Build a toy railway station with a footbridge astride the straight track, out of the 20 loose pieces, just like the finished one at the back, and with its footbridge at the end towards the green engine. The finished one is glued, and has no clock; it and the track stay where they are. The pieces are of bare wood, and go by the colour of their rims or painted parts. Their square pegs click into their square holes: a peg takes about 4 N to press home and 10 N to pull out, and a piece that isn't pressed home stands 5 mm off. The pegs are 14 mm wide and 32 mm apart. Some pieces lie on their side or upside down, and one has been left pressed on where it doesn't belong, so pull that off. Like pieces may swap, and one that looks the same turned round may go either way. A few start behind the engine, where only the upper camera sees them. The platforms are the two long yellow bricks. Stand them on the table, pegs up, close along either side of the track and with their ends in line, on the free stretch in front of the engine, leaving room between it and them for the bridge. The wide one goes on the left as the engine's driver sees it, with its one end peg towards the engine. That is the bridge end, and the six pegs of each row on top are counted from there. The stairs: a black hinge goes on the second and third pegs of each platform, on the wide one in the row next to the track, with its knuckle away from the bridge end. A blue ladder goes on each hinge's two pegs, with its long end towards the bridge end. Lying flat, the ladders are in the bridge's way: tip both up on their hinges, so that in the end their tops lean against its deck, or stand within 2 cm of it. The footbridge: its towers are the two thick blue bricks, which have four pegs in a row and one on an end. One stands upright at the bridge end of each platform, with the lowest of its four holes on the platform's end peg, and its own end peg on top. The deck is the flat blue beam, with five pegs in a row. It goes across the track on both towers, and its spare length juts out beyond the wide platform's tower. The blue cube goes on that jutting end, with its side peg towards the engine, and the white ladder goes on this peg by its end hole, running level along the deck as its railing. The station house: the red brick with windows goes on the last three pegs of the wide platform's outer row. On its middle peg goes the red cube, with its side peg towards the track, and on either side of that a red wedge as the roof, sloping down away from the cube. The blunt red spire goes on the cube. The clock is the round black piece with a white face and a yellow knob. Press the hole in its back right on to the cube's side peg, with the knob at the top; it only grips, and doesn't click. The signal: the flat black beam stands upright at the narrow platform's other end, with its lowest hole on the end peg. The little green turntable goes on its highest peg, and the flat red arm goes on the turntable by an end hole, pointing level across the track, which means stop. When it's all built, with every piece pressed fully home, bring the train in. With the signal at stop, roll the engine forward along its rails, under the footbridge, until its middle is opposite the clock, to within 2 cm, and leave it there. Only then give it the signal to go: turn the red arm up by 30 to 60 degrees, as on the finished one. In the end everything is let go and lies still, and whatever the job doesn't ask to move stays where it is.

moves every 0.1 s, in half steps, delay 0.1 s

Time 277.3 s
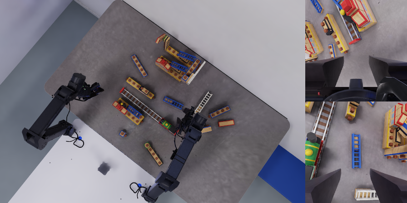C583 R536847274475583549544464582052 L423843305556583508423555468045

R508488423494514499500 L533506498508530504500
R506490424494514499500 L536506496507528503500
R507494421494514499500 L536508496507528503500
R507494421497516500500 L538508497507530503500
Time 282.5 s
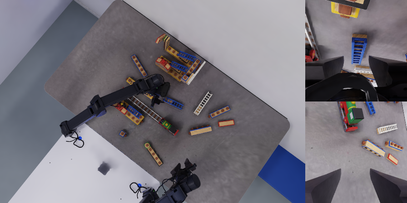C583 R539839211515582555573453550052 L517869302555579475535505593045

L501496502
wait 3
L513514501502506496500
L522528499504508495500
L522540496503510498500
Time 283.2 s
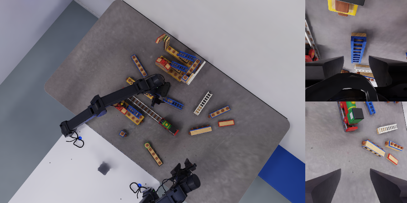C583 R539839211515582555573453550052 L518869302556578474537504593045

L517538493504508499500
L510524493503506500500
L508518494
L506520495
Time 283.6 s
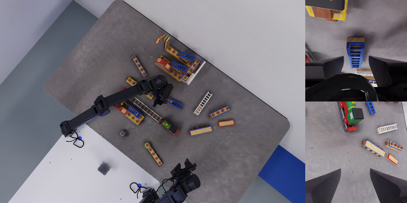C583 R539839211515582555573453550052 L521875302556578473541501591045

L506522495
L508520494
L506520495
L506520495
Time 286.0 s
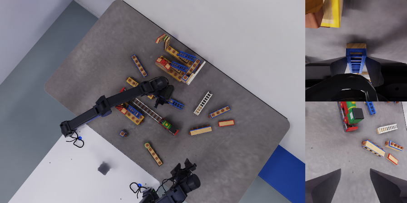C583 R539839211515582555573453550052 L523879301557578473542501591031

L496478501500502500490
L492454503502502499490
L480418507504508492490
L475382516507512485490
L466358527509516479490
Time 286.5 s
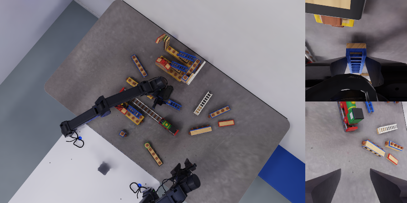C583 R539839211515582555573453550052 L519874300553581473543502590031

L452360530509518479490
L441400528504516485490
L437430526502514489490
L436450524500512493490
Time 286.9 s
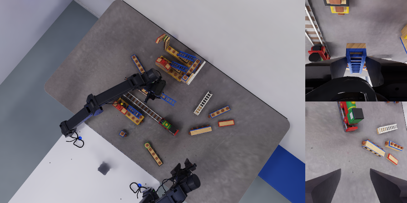C583 R539839211515582555573453550052 L509855306555579473550495586031

L462458515499508491490
L463462517496508491490
L450470519495508494490
L437472526494506495490
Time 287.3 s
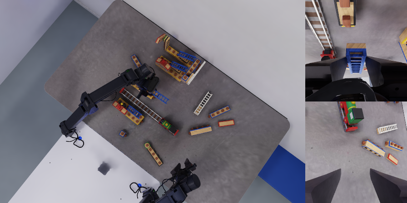C583 R539839211515582555573453550052 L499853309552580470553497584031

L459470522497504492490
L473478514496504491490
L477488506494504492490
L475488510494504492490
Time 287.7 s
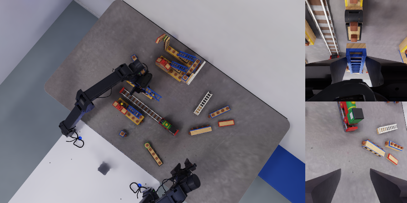C583 R539839211515582555573453550052 L490854313549581467554501584031

L481484514496502491490
L493476507497502490490
L502480503499502488490
L508484501499502488490
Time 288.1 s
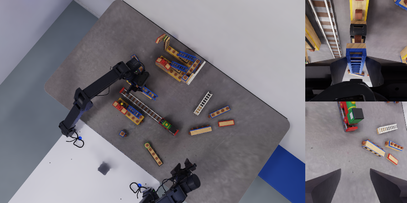C583 R539839211515582555573453550052 L485857315547581465555504584031

L510488503499502488490
L511488505501502487490
L510492503499502488490
L511490505499500488490
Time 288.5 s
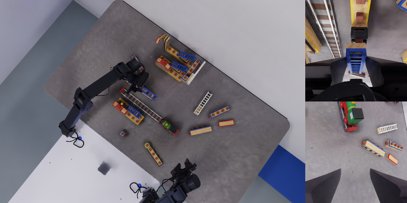C583 R539839211515582555573453550052 L485859314547581465555504583031

L511484505498500487490
L509482506499500488490
L507482507501500492490
L506482505501500492490
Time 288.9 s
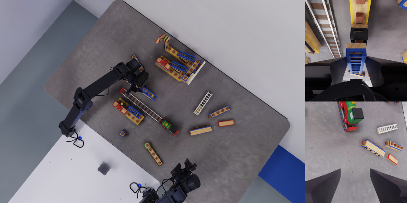C583 R539839211515582555573453550052 L485860314549580464555504583031

L506482505501500492490
L507482507501500492490
L506482505501500492490
L505484504500500493490
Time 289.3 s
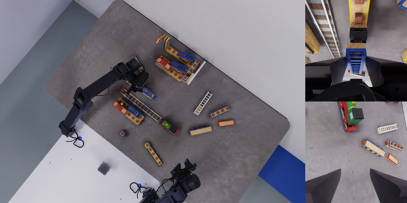C583 R539839211515582555573453550052 L485860314549579464555503583031

L506486501
L503494498
L502496499
hold
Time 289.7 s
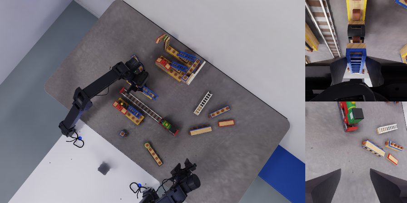C583 R539839211515582555573453550052 L486858315551578464555502583031

hold
L498504501
L497508502
L497510502
L498510501
L500510500
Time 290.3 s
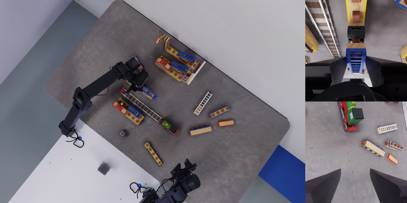C583 R539839211515582555573453550052 L486859315552578464555502583031

L500510500
L500510500
L500510500
L499514498
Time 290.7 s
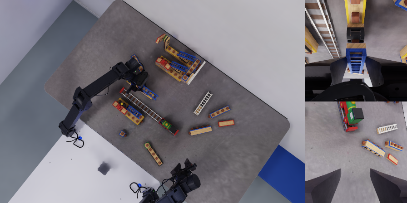C583 R539839211515582555573453550052 L486860315552578464555501583031

L496518498
L497514500
L498506501
L497504500
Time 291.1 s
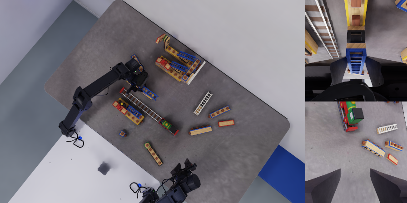C583 R539839211515582555573453550052 L486861315552577464555501583031

L497504500
L498504501
L498504501
L497504500
L497504500
L498504501
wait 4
L493520500500500507490
L487536502501498512490
L481546504499498516490
L478556504497498517490
L475556503501496519490
L474554502506496518490
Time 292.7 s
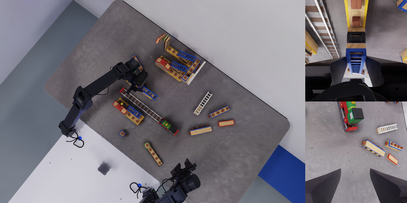C583 R539839211515582555573453550052 L486862315553576463556502583031

L474550502508498521490
L475548503508498524490
L476548505504498526490
L476548505502496526490
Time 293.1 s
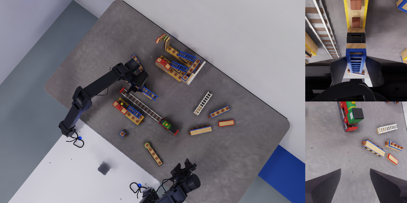C583 R539839211515582555573453550052 L486863315553577464556501583032

L482534503502498516490
L490520503503498508490
L496510501502500503490
L503498500502500499490
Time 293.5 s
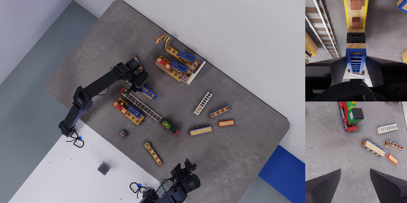C583 R539839211515582555573453550052 L486863315552577463556502583032

hold
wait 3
L498500501493500490490
L497498502486500481490
L495494504480500472490
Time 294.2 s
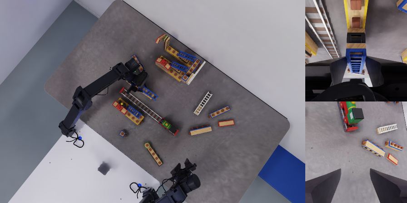C583 R539839211515582555573453550052 L486863315555575462556502583032

L494494505480500472490
L494496505480500472490
L494496505480500472490
L494496505481500474490
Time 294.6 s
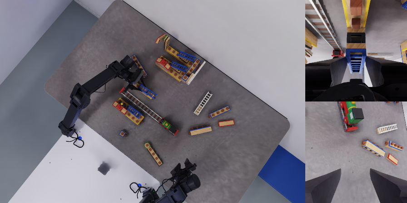C583 R539839211515582555573453550052 L485861316567558453556503583032

L494496505480502472490
L492496506479502471490
L492496506479502471490
L492496506480500472490
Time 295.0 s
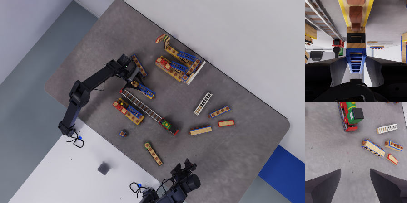C583 R539839211515582555573453550052 L483860317575540447556503582032

L492498506480500472490
L496498505486500481490
L500500503493500490490
hold
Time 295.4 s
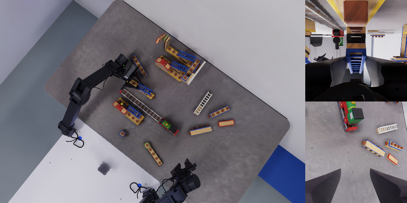C583 R539839211515582555573453550052 L482860318579524444557504582032

hold
hold
hold
R515508514492492499500 L500500500500500500515
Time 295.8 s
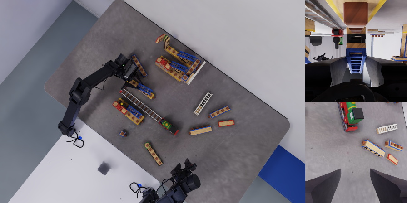C583 R539839211515582555573453550052 L482860318580523444557504582032

R530516528483484497500 L500500500500500500515
R545526539477478492500 L498498501500500500513
R551530542473474487500 L497496502
R536520529482482489500 L497496502
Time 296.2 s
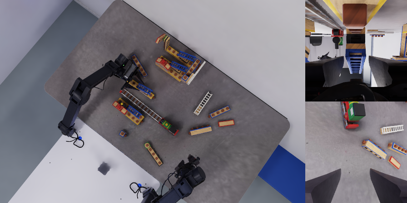C583 R545842217511587548567458561052 L482860318580523444557504582045

R537520527482482489500 L484482512
R546522536479478485500 L472470520
R537522530483482490500 L475472516
R534522527483482487500 L458476503504496509500
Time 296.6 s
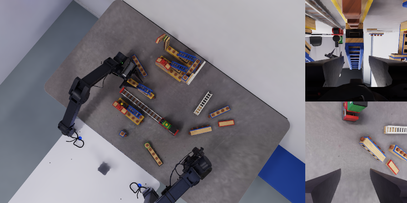C583 R552846223511592538556462573052 L479857321580524445556503583045

R544520533482480486500 L443474492509494516500
R537522530483482487500 L446470497511494515500
R541524532482480486500 L442470495516490515500
R548526539480478482500 L434480484518488521500
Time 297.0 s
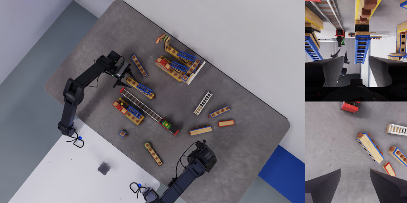C583 R559849229514594531545466582052 L470854321580533449553503585045

R540524531482482486500 L449480490517490517500
R540524531484482485500 L449478495519488516500
R549524536481478481500 L439482487520486518500
R540526531484482485500 L450480492518488514500
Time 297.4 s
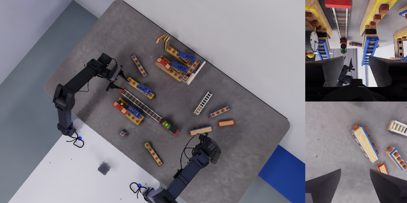C583 R567853236520595524532471590052 L459851318578548459547499588045

R541526532484482485500 L452480495521486512500
R550526538481480481500 L444484491522484516500
R541526532484482485500 L454480494518486511500
R541528532483482483500 L455480496520486510500
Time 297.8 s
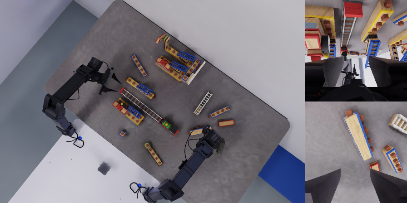C583 R575857243527595517518477596052 L449848316576560473539492592045

R551526540480482480500 L446482490523484511500
R542526534483484483500 L454480494520486510500
R541530532483484483500 L458480496521486509500
R551528537481482481500 L451484491523484508500
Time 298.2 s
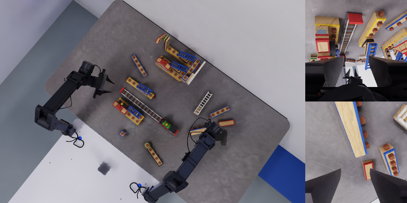C583 R583861251535593512506485599052 L440846315573567487532482593045

R545526534483484483500 L457480492520484508500
R541534532483484483500 L460480497522484506500
R547538535483484480500 L456482495524482505500
R544538533484486482500 L459482495521484505500
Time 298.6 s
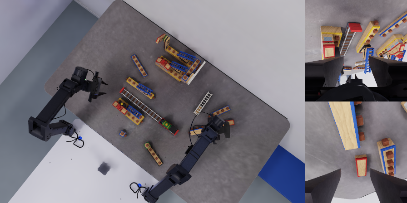C583 R592865258544589508495493600052 L431844313569572504525471593045

R523526518489492491500 L456478495525482504500
R509510506495498496500 L451480494528480504500
R504506499 L463482497521484502500
R500510497 L470484500518484501500
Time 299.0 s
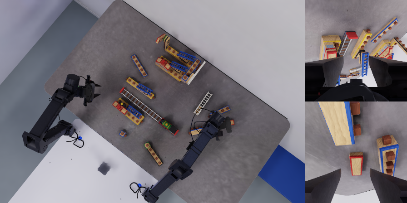C583 R596868261549587506491498600052 L423841311565572522516458589045

R500510497 L470484497518484501500
R500510497 L469480495520486500500
R500510497 L476484498516488501500
R500508500 L480486500513490501500
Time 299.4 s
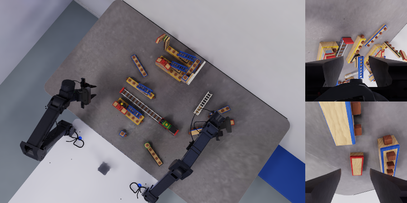C583 R596869261549587505491499600052 L417839310562571535510449586045

R500506500 L483486500512492499500
L484486499513492498500
L486486498513492498500
L484486499513492498500
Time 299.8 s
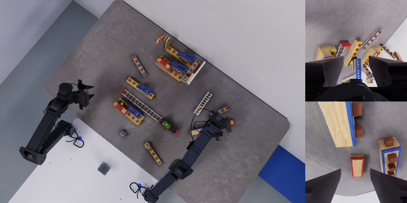C583 R596870261549587505491500600052 L414838310559569542506444583045

L487486499510492497500
L493488500506496498500
L498490501
L500490500
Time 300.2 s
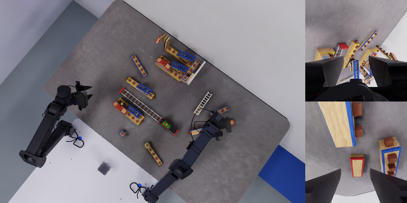C583 R596870261549587505491500600052 L412838310558567547504441581045

L500490500
L500490500
L500492500
L500494500
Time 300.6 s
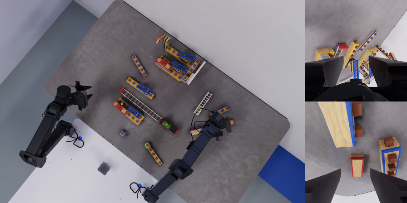C583 R596870261549587505491500600052 L412837310558567547503440580045

L500494500
hold
hold
hold
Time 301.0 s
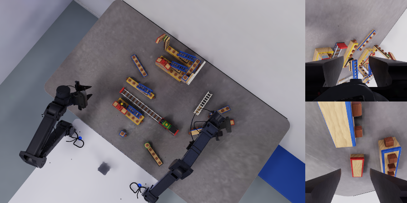C583 R596870261549587505491500600052 L412836310558566548503440580045

hold
R510514503499498498500
R516528505
R519534506498496497500
R518528504
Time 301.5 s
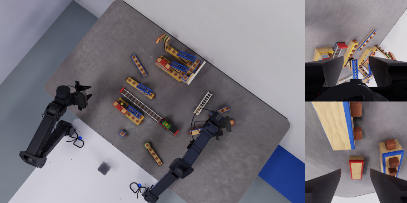C583 R597873262549587505489501599052 L412836310558566547503440580045

R515512504
R511514502
R511512502
R511512502
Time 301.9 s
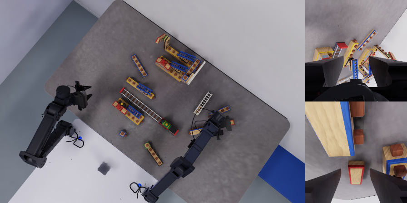C583 R599877262550586505488501599052 L412836310558566547503440580045

R508512501
R508512501
R508512501
R506508501502500499460
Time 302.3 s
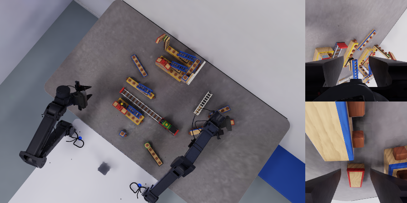C583 R600879262550586505488501599052 L412836310558566547503440580045

R504504499500500500460
R503502500500500500462
R503498500500500500470
R503498500500500500470
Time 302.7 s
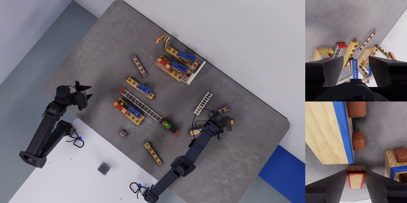C583 R600880262551586505488501599031 L412836310558566547503440580045

R502500499500500500470
hold
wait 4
R498480497
R495458494
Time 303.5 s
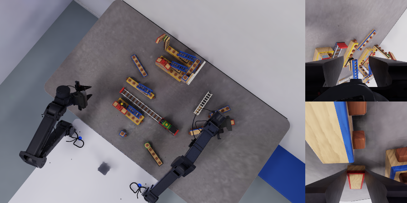C583 R600880262551586505488501599031 L412836310558566547503440580045

R478436474500508500490
R465420456503514500490
R449422440503518500490
R437430434503520500490
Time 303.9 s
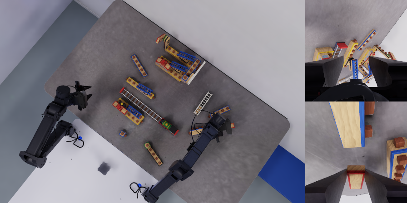C583 R596869256550586503493501600031 L412836310558566547503440580045

R431450446501514502490
R431464459501510502490
R433476465500508503490
R430482469
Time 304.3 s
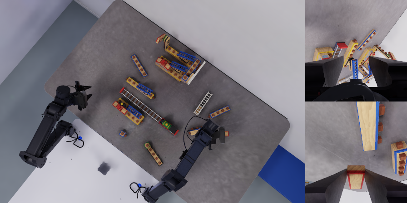C583 R584860246549587499500501600031 L412836310558566547503440580045

R429486470498502501490
R428488473
R429490477498498501490
R428492478498498501490
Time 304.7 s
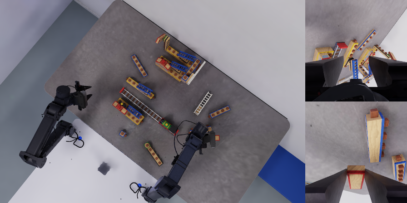C583 R570859241548588498499503600031 L412836310558566547503440580045

R428494478498496501490
R425496475498496501490
R425496475499494498490
R426496477499494498490
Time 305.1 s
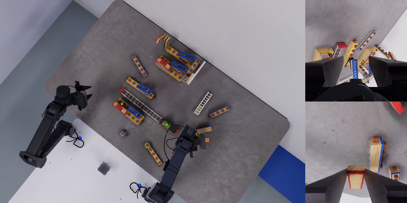C583 R556858237547588499495504600031 L412836310558566547503440580045

R428496478502492499490
R429496477502490499490
R428494478502490499490
R428494478503488498490
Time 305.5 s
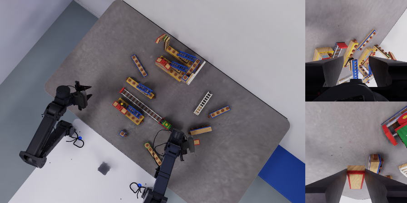C583 R542858233546589502487505599031 L412836310558566547503440580045

R426496477503488498490
R428496476503486498490
R428496478505484496490
R428496478505482496490
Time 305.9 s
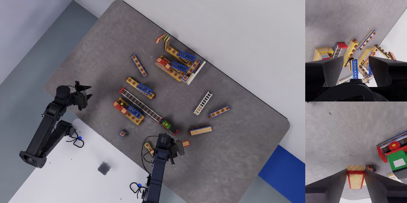C583 R527858229546588509477503597031 L412836310558566547503440580045

R428498478506482498490
R427500484506480498490
R426500487506480498490
R426500490506480498490
